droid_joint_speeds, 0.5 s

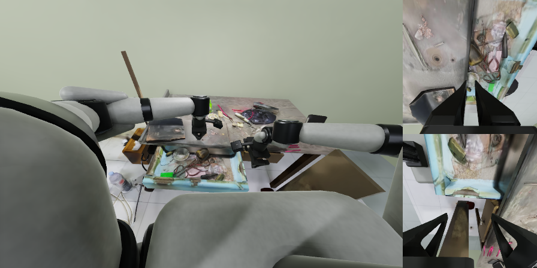R joints -54 74 -75 -141 -8 57 -57, 351 -186 59, 2 -1 -100, 100 0 2, 89. L joints -63 33 -70 -111 -6 68 -71, 465 56 81, -1 0 -100, -100 -2 1, 16. Torso joints 480. Base. Camera 66 60 510, 70 -3 -71, -2 -100 2

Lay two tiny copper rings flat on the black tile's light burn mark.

[0.00, 0.00, 0.00, 0.00, 0.00, 0.00, 0.00, 0.01, -0.03, -0.46, 0.07, 0.56, -0.11, -0.09, -0.13, 0.80, 0.000, 0.000, 0.000, -0.002]
